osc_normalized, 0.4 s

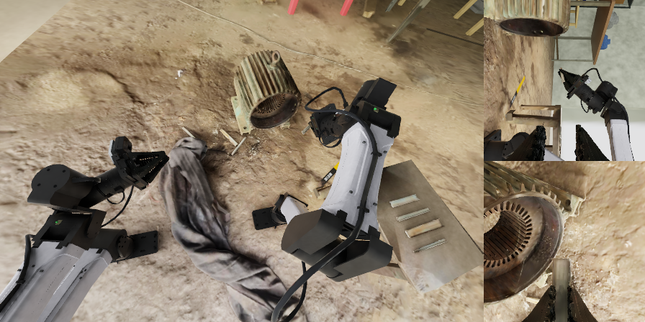R 245 -393 235, 65 -8 -76, -72 -39 -57, 10. L 185 80 246, 41 -91 -1, 1 0 100, 23. Camera -43 -46 651, 41 -18 -90, -20 -97 10

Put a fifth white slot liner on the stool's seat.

[-0.449, -0.483, 0.186, -0.233, 0.262, -0.267, 1.00, -0.004, 0.000, -0.005, 0.004, 0.002, -0.003, 0.52]
